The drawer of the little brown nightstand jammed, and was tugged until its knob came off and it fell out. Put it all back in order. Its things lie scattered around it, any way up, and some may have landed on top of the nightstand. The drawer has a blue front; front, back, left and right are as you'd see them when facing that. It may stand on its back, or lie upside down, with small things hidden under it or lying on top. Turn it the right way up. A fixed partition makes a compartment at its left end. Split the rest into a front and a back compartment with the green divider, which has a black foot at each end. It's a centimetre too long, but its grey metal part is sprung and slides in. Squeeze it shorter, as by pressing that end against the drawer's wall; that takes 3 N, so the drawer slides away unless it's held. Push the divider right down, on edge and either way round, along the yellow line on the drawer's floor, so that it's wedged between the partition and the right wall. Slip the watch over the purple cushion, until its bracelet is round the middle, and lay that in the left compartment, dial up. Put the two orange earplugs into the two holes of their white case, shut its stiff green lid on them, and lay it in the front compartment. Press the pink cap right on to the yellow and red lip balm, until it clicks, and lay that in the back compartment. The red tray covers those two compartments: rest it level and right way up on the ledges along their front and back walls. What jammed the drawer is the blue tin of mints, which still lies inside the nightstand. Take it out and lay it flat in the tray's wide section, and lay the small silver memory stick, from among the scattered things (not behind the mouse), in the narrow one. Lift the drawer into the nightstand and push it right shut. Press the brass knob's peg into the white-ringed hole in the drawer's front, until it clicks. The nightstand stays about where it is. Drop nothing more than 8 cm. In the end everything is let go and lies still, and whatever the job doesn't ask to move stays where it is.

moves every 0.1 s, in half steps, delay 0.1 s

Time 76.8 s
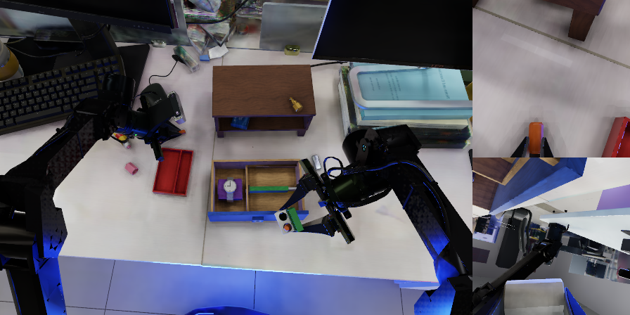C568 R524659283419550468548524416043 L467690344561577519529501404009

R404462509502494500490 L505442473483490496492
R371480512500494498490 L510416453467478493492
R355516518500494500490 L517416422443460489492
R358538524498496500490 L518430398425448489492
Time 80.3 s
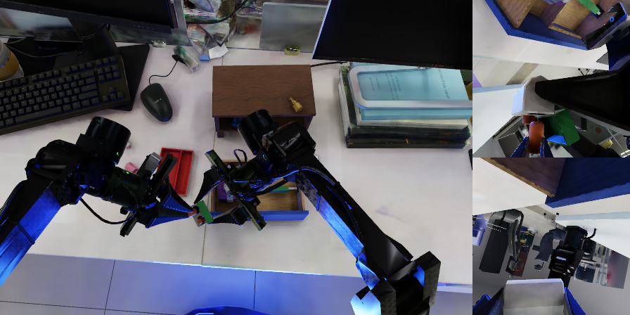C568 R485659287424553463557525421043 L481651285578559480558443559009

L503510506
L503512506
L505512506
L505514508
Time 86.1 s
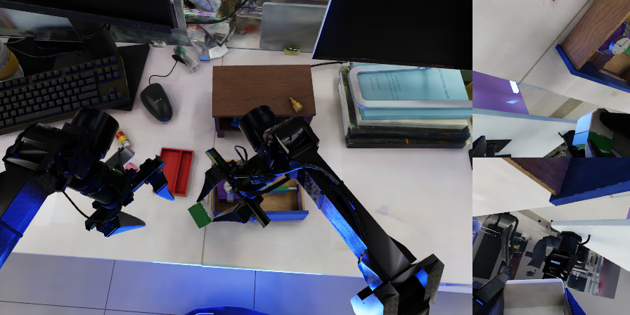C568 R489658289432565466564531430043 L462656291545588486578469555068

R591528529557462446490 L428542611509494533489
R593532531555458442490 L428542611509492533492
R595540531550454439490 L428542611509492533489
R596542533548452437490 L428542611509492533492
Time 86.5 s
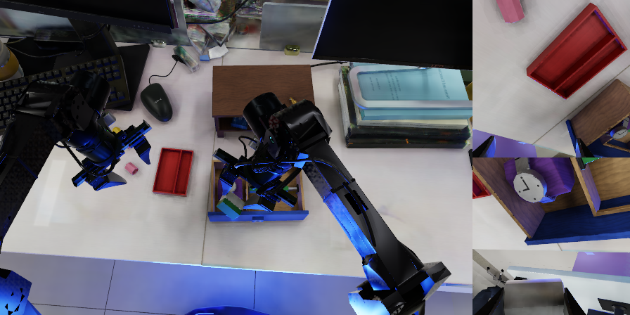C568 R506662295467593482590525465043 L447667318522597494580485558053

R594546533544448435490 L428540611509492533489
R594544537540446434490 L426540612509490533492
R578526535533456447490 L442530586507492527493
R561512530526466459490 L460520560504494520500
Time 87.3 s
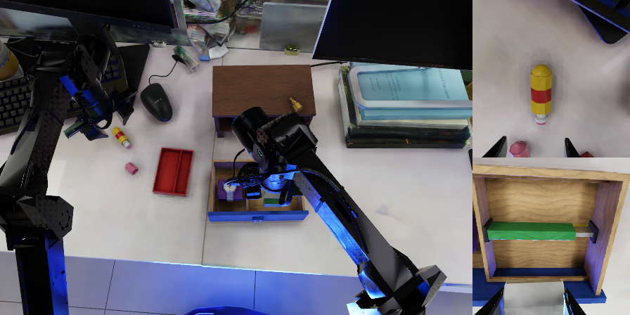C568 R521669300507600501600493504043 L433676340500600500578500562041

R513498509505502491490 L502492498
R515500509505502491490 L502492498
R511502507503500494490 L502492498
R506502503 L502494500
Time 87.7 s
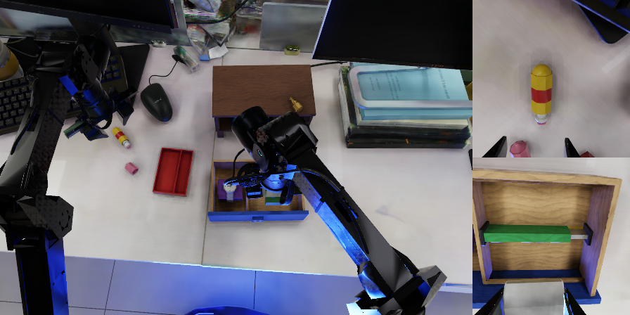C568 R522669300510599503599490504043 L433676340500600500578500562041

R504502504 L502494500
L500496500
hold
hold
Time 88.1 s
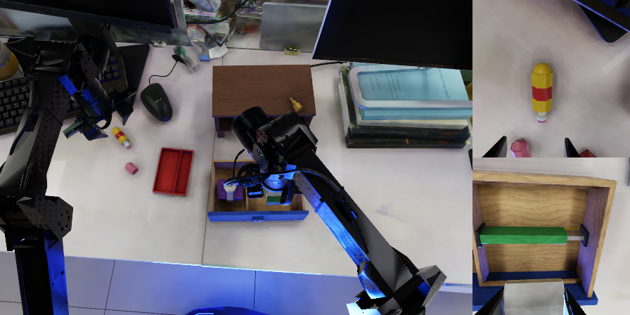C568 R522669301511599503599489504043 L433675340500600500578500562041

hold
hold
R500522498498502500490
R502542498
R500530500
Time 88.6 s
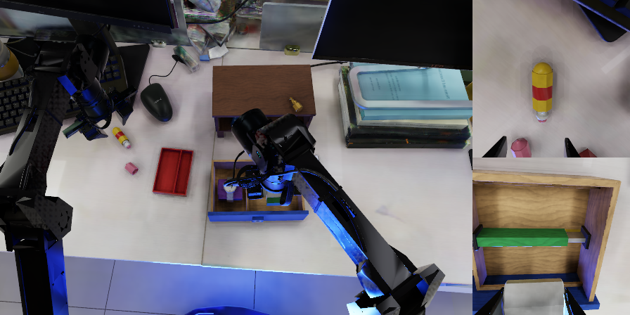C568 R523674300512599501599488504043 L433675339500600500578500562041

R496522504500502504490
R496524502498502504490
R496528500494502503490
R496524498
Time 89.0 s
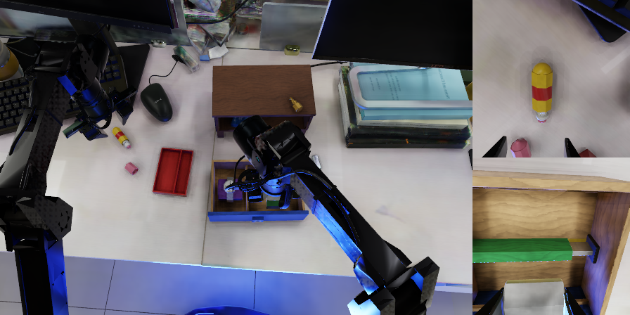C568 R523679301512599500599488503043 L433675340500600500578500562041

R496518498
R496514498496500502490
R496516498494500503490
R496520496492500503490
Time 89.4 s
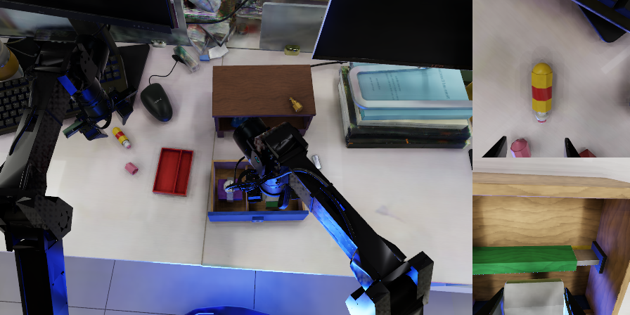C568 R523682301512599498599488503043 L433675340500600500578500562041

R496518498494500503490
R496516498494500503490
R496512498
R498508498
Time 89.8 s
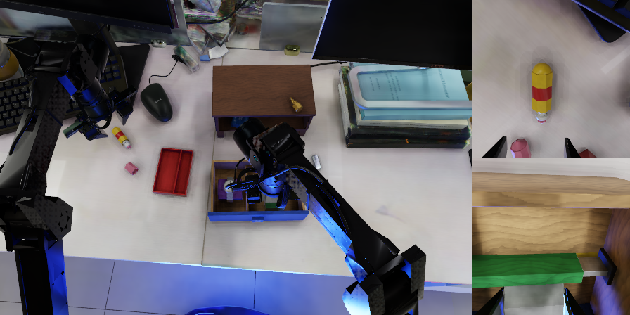C568 R523685301512599496599489503043 L433675340500600500578500562041

R498502498
R496502498
R496500496
R498500496
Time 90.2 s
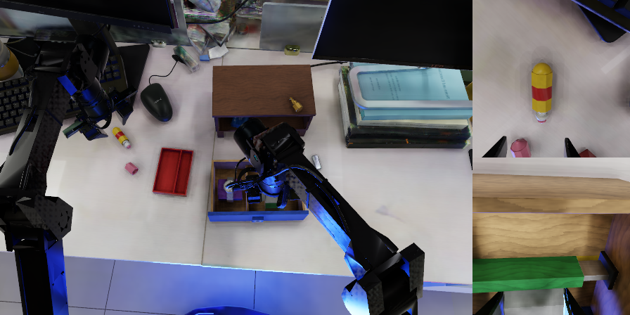C568 R523685301511599496599489503043 L433675340500600500578500562041

hold
hold
hold
hold
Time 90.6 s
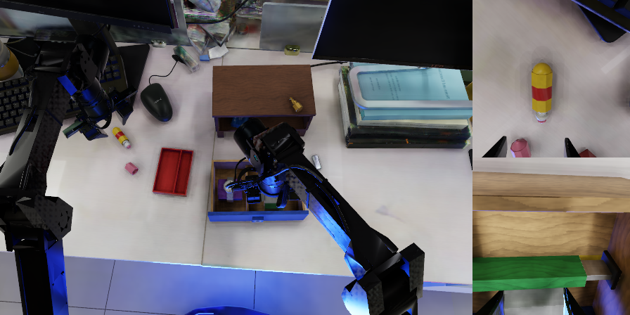C568 R523685300511599495599490503044 L433676339500600500578500562041

R500500500500500498514 L500516500
R502498502500500498506 L500532500
R502498504 L500548504
L501554508
R500488500 L501546508
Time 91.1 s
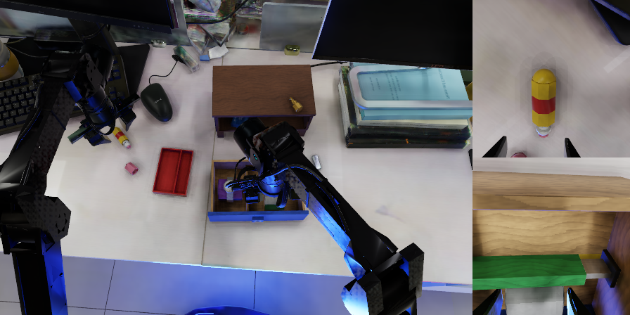C568 R522684301511599495599489503049 L433684339500600499578501562041

R502472500 L501536508
R502452500 L501522506
R502440498 L500514504
R504448496 L500506504
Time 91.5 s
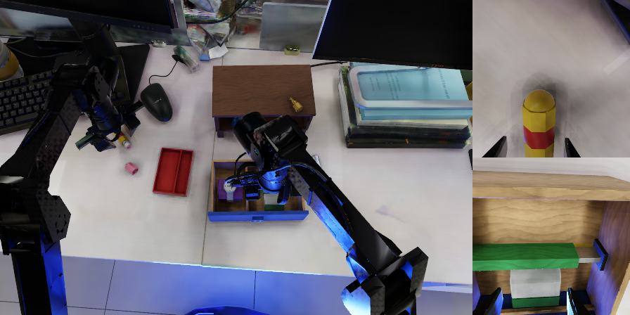C568 R522676301510599496599490503049 L433690339500600499578500562041

R506466495
R504486496 L500498502500500500460
R502496498 L500498500500500500460
L500498500500500500474
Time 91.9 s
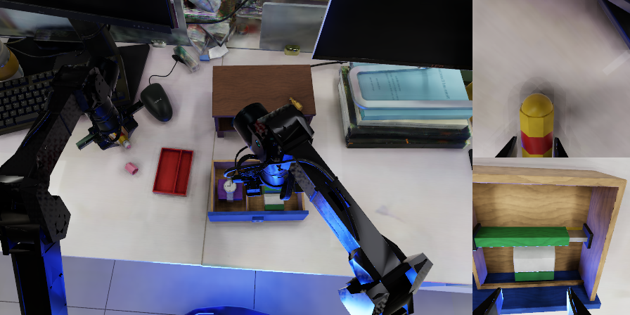C568 R523671301511599495599490503049 L433690340500600500578500562019

L500500500500500500482
L500500498500500500482
L500500498500500500482
hold
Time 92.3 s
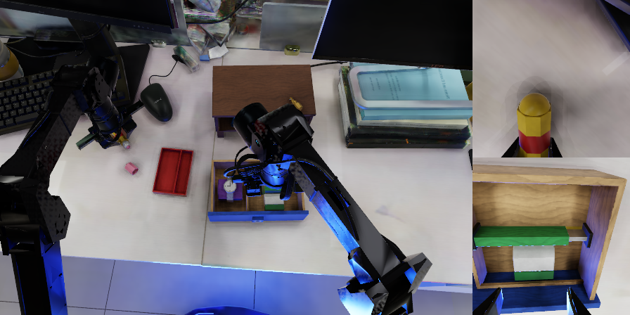C568 R523671301511599495599489503049 L433690340500600500578500562019

hold
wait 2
R505486487499514512487 L500484500
R510470475497528526487 L500468500
R505440469492548547493 L521446492515514491490
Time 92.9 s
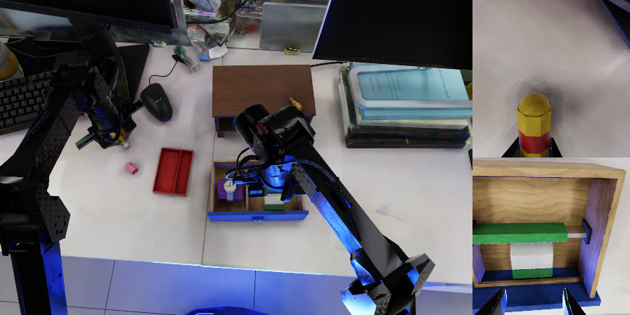C568 R525668297501600492600498492037 L433687339501600501579499562019

R501418472492560559500 L541432484529530483490
R488414483486564564500 L565434488550546477490
R480414496482562566500 L579448490562556474490
R469420513478558568500 L584454494566562476490
